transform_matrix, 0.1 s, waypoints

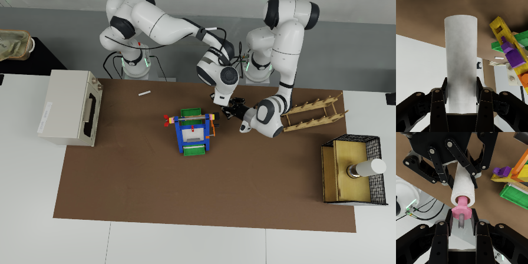R 322 141 207, -21 2 -98, 52 -85 -13, 32. L 340 158 131, -57 -69 -46, 75 -66 6, 43. Camera 875 42 1449, -27 -1 -96, -4 100 0
right matrix: 0.828 0.518 -0.215 0.322 0.534 -0.845 0.020 0.141 -0.171 -0.131 -0.976 0.207; gripper: 0.032
left matrix: 0.338 0.752 -0.566 0.340 0.311 -0.657 -0.687 0.158 -0.888 0.056 -0.456 0.131; gripper: 0.043

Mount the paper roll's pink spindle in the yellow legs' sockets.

right matrix: 0.829 0.519 -0.211 0.327 0.534 -0.845 0.018 0.146 -0.169 -0.127 -0.977 0.182; gripper: 0.000
left matrix: 0.334 0.755 -0.564 0.339 0.311 -0.653 -0.690 0.158 -0.890 0.055 -0.453 0.132; gripper: 0.002
